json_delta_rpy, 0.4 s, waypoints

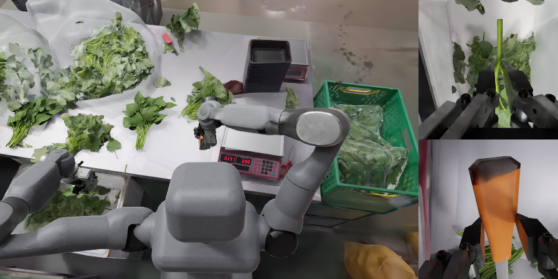R 424 31 146, 23 13 -96, -16 98 10, 35. L 197 558 8, -8 6 -99, -99 11 9, 11. Camera -86 -6 1095, 47 1 -88, 2 -100 0

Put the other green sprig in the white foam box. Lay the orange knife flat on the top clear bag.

{"right": {"position": {"x": -2.2, "y": 33.2, "z": -57.6}, "rotation": {"roll": 0.0, "pitch": 0.0, "yaw": 2.0}, "grip": 0.33}, "left": {"position": {"x": -21.8, "y": 32.1, "z": -50.7}, "rotation": {"roll": 2.0, "pitch": -1.7, "yaw": -2.0}, "grip": 0.06}}
